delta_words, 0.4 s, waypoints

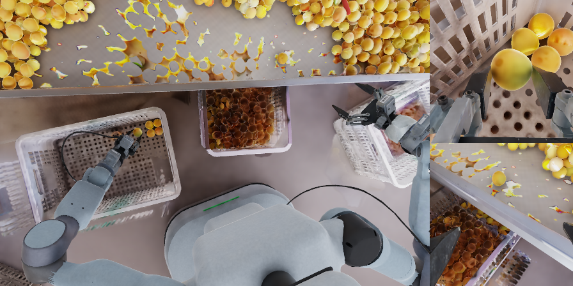R 521 787 143, -54 59 60, 73 -3 68, 101. L -163 1251 32, 38 71 60, 85 0 -53, 39. Camera 1318, 15 99 -1, 99 -15 0

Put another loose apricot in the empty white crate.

L left 4 down 8 away 4 tipaway 0 close 5
